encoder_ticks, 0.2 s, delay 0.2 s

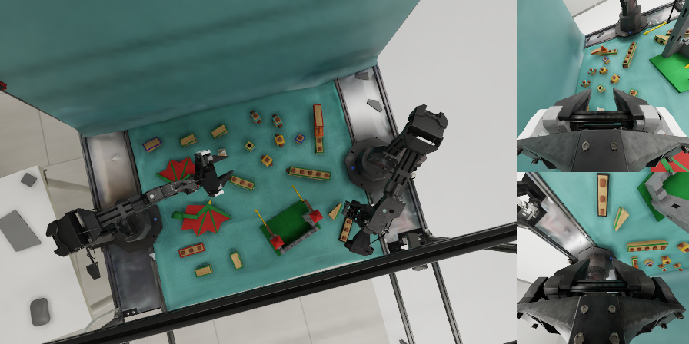R joints 50 -18 33 0 91 -9, -149 -343 187, 21 -17 -96, 52 86 -4, 49. L joints 14 -17 46 95 0 -74, 105 67 214, 23 -84 -49, -94 -6 -33, 46. Camera -94 22 1495, 12 -4 -99, -24 -97 1
2620,1843,2425,2053,3081,1945,49,2209,1855,2571,3134,2049,1211,46

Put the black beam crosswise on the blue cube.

2654,2085,2359,2052,2896,2010,50,2209,1855,2571,3134,2049,1211,47
